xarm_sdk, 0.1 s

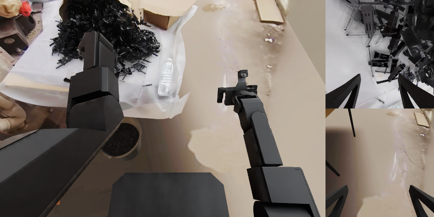R 602 -274 625, 84 -8 -54, -1 -99 13, 99. L 698 261 646, 27 -9 -96, 89 -35 29, 60. Base. Camera 219 26 1138, 49 0 -87, 0 -100 0
right.set_servo_cartesian([602.0, -274.0, 625.3, 166.2, -56.4, 11.0])
right.set_gripper_position(844)
left.set_servo_cartesian([698.3, 261.5, 646.2, 163.3, -0.5, 69.0])
left.set_gripper_position(512)
base.move(0.0, 0.0, 0.0)

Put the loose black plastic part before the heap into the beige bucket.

left.set_servo_cartesian([697.6, 260.7, 644.3, 163.6, -0.2, 69.0])
left.set_gripper_position(528)
base.move(-0.2, 0.1, 0.0)
